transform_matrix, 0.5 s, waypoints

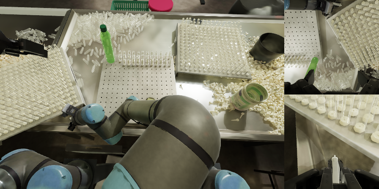R 273 374 21, 13 63 -77, 94 -31 -10, 14. L 380 357 411, 48 -2 -88, 1 100 -2, 87. Camera 86 2 747, 43 1 -90, 3 -100 1
right matrix: 0.303 0.944 0.128 0.273 0.712 -0.313 0.629 0.374 0.634 -0.099 -0.767 0.021; gripper: 0.014
left matrix: -0.879 0.014 0.477 0.380 0.004 1.000 -0.021 0.357 -0.477 -0.016 -0.879 0.411; gripper: 0.087

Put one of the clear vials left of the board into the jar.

right matrix: 0.301 0.945 0.129 0.271 0.709 -0.313 0.632 0.360 0.637 -0.099 -0.764 0.080; gripper: 0.000
left gripper: 0.088
